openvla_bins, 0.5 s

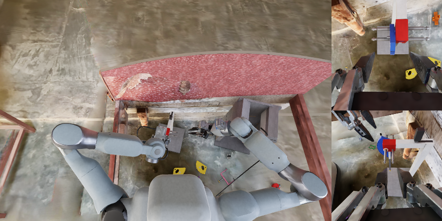R 140 123 1130, -75 15 64, 17 -90 40, 18. L -21 158 1152, 9 -3 100, 97 23 -8, 61. Camera 1549, 0 -40 -91

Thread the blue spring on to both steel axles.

128 128 128 128 128 128 48 99 114 110 136 127 118 156
